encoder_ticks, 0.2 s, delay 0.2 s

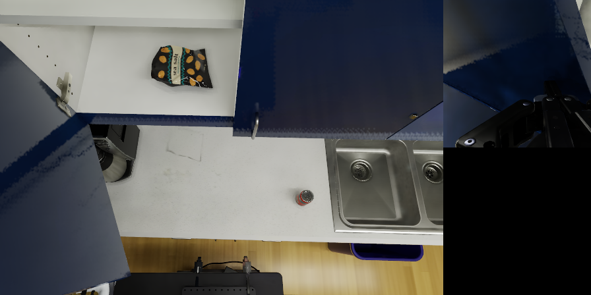R joints -44 -60 89 -125 -82 99 43, 421 327 597, 51 -44 74, 65 -37 -66, 0. Camera 276 -12 1327, 34 0 -94, -1 -100 0
1546,1371,3065,631,1113,3172,2532,0

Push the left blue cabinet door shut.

1581,1410,2983,535,1072,3222,2559,0
